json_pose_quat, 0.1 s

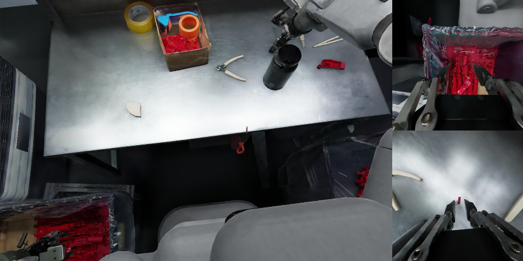R 661 -264 18, 19 18 -96, 67 -74 0, 25. L 49 511 -88, 14 -28 -95, -99 -6 -12, 56. Camera 112 81 849, 30 -3 -95, -10 -100 0
{"right": {"position": [0.661, -0.264, 0.018], "rotation": [0.050, -0.924, -0.358, -0.123], "gripper": 0.025}, "left": {"position": [0.049, 0.511, -0.088], "rotation": [0.054, 0.713, -0.683, 0.147], "gripper": 0.056}}

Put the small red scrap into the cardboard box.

{"right": {"position": [0.662, -0.265, 0.011], "rotation": [0.049, -0.924, -0.359, -0.121], "gripper": 0.024}}
